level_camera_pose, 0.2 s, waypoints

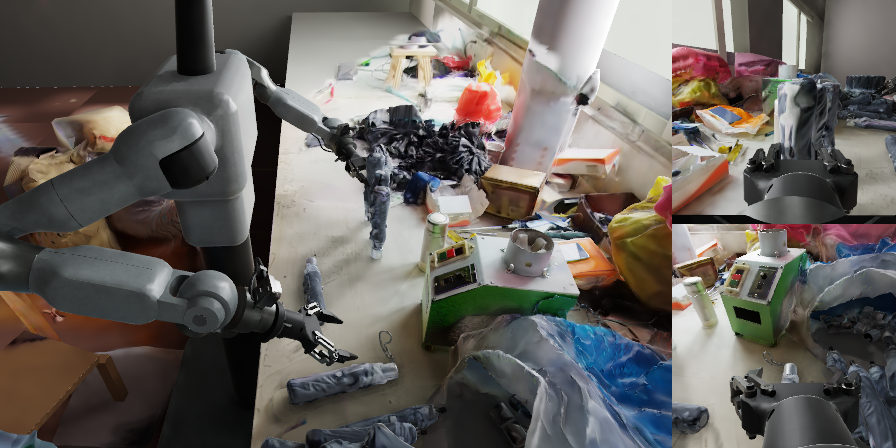R 28 695 562, 76 60 25, 30 2 -95, 89. L 125 705 1190, 48 18 -86, -87 -4 -49, 44. Camera 864, 0 59 81, 100 -1 0
R507674391576560525530502405089 L531676548548518414413496451044

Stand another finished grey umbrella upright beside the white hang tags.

L533676547545518412411499454001
